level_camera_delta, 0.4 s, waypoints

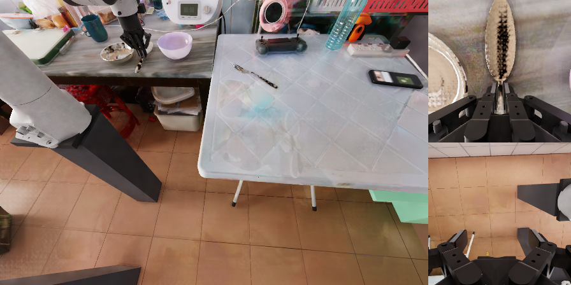R -212 142 -167, -5 100 2, -99 -5 11, 85. L -334 413 746, 0 100 0, 100 0 -8, 9. Camera 441, -3 84 54, 100 3 0

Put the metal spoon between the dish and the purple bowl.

L500469500500500500516
